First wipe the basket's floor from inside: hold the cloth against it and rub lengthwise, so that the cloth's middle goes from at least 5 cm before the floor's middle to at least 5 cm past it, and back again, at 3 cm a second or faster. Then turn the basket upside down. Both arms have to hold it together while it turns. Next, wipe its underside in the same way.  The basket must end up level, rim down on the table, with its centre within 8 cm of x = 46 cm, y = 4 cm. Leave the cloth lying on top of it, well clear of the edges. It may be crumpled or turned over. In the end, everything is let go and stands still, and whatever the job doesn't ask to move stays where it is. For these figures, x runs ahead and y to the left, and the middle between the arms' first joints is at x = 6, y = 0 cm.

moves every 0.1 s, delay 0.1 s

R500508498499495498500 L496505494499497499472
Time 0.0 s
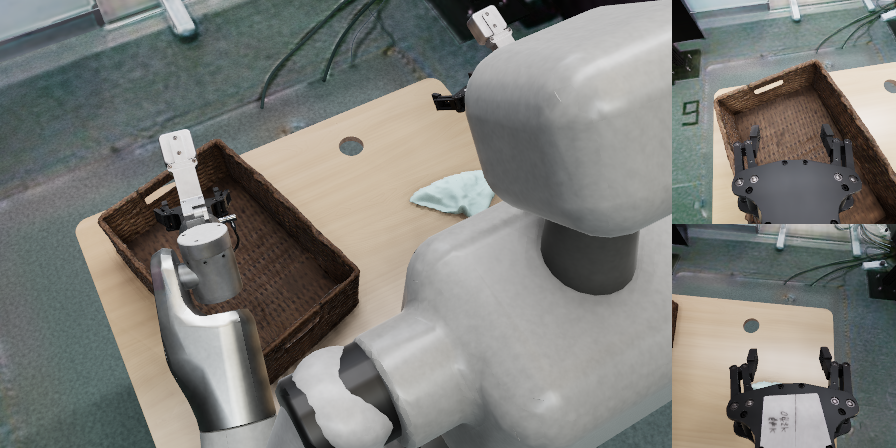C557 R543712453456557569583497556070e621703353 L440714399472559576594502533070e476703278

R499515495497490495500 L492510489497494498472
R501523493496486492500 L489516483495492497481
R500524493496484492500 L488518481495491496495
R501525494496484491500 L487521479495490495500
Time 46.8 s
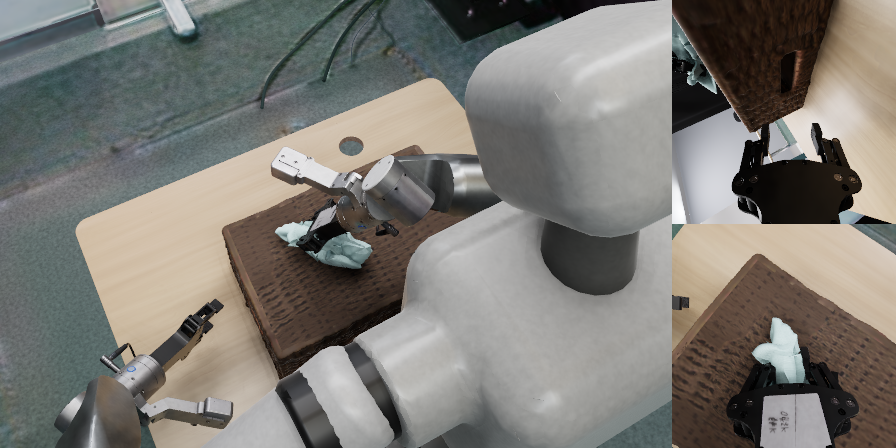C557 R479737398447581527545499589026e592694388 L445752370547541578458588479048e441672265

R479506484
R498506494e495496505
R514506503e512494511
R527506512
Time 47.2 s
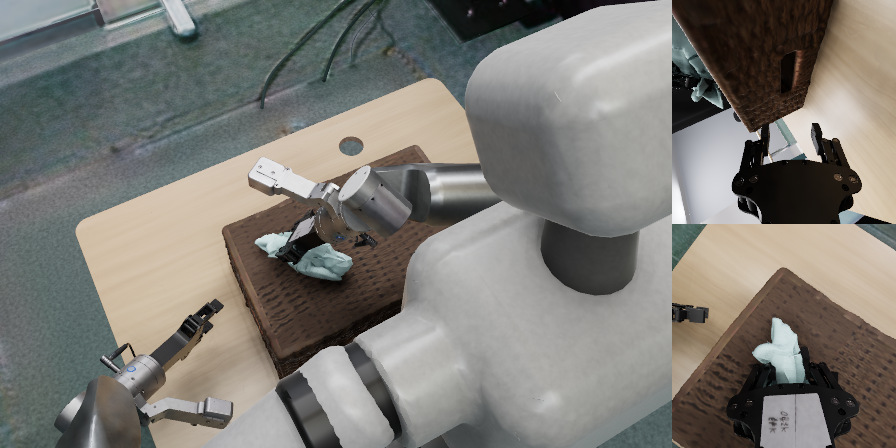C557 R474737394447581526545501590026e587694388 L445752370547541578458588479048e441672265

R532507515
R534507516
R534507516
R534507517
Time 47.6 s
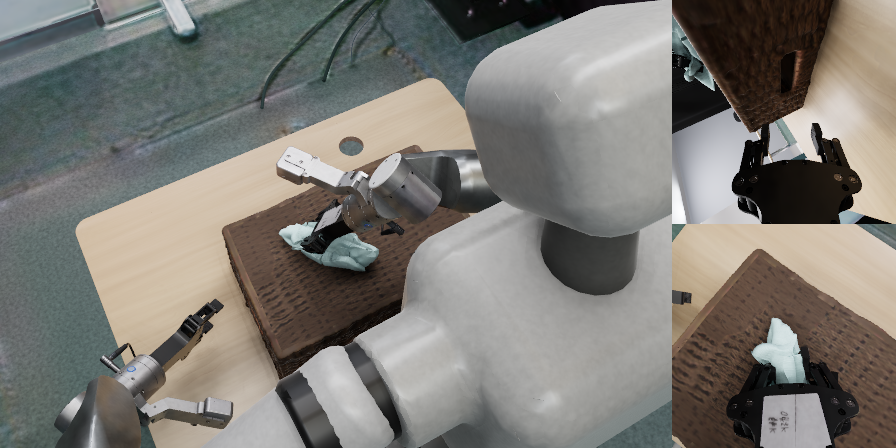C557 R484737399446581525544501590026e597691391 L445752370547541578458588479048e441672265

R535507517
R535507517e532486508
R535507517e532484508
R535507517
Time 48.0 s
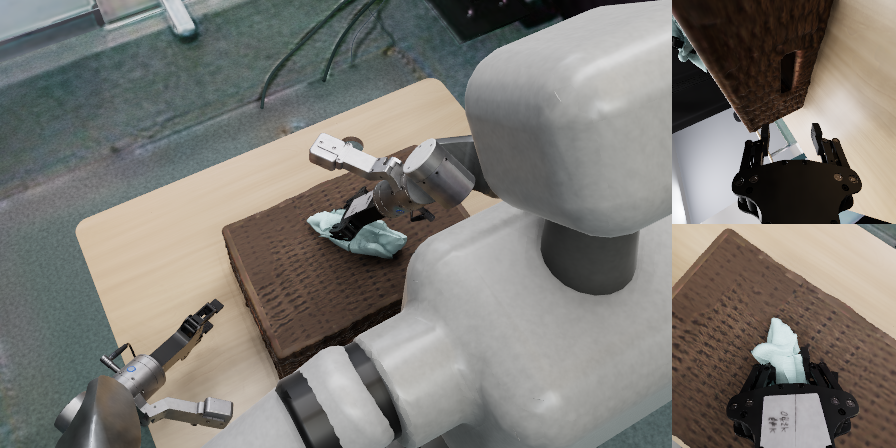C557 R495737405446580525544502590026e609687394 L445752370547541578458588479048e441672265

R536507517
R533507515
R529507514500501497490
R511507504
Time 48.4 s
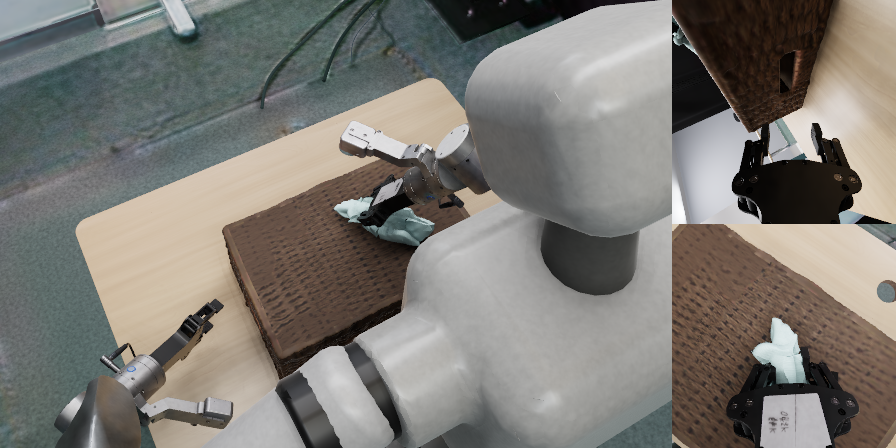C557 R505737410446581525544501590026e619682395 L445752370547541578458588479048e441672265

R496507497
R484506490
R478506484
R475506481
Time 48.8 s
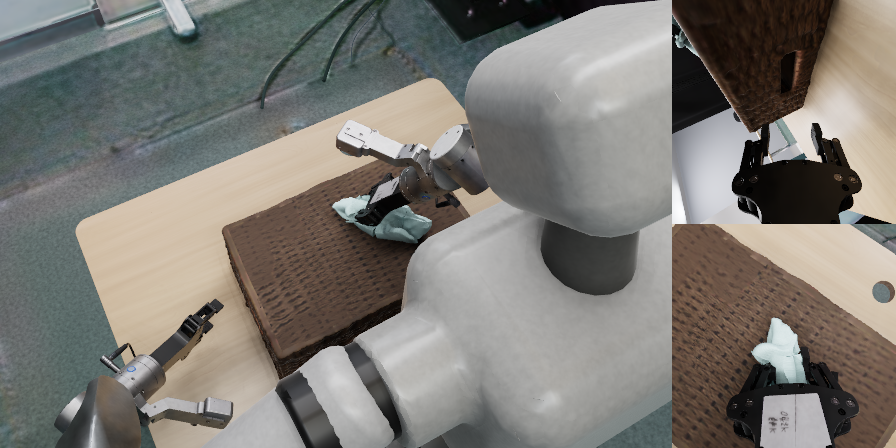C557 R502737410448581527545499589026e616683395 L445752370547541578458588479048e441672265

R475506480
R477506481
R480506483
R490506489499499499514
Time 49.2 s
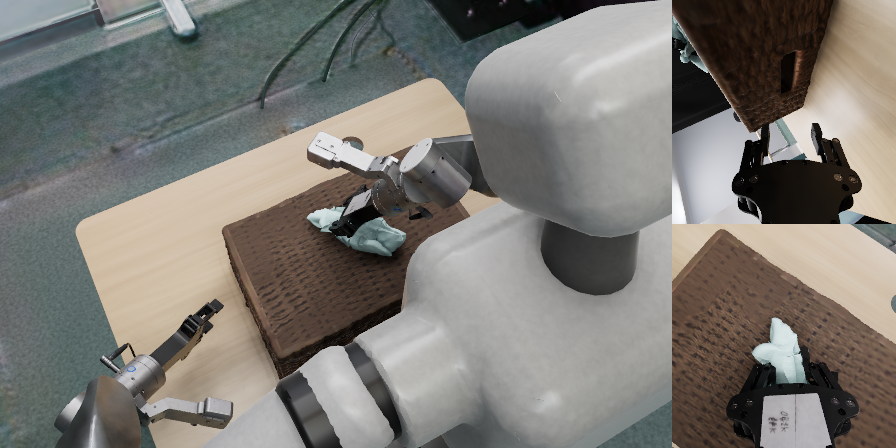C557 R492737405448581527545499589026e606688394 L445752370547541578458588479048e441672265

R498506493499499499513
R502506497499499499540
R502504498499499499534
R501495500500500499522
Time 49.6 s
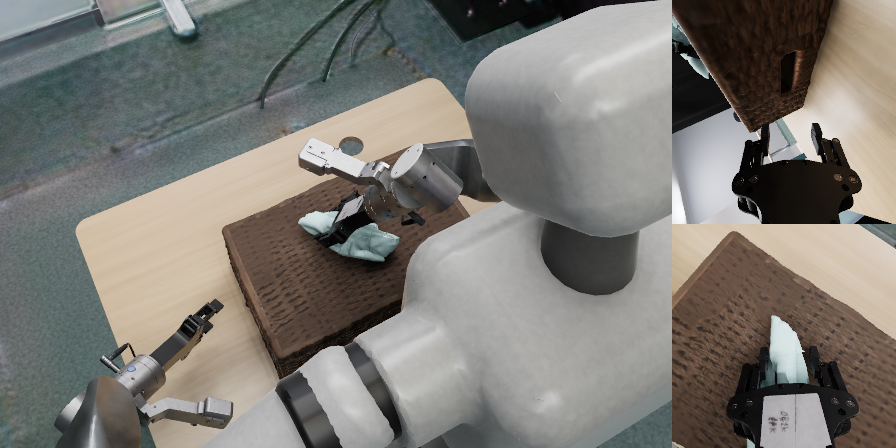C557 R491738403448581526544500590055e603688394 L445752370547541578458588479048e441672265

R498485501500500500506e498493508
R495472503501500503500e498491510
R496465506502500503500
R504465504502500503500
